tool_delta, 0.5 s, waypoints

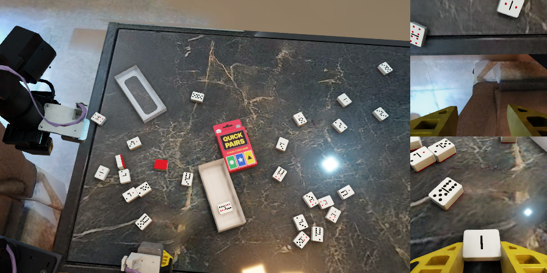R -104 715 26, 11 60 80, 99 -1 -13, 29. L -308 607 247, -1 100 0, -7 0 -100, 41. Camera 729, 0 93 37, 100 0 0

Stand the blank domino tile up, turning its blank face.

R500500500500500500511 L499501500501500501499
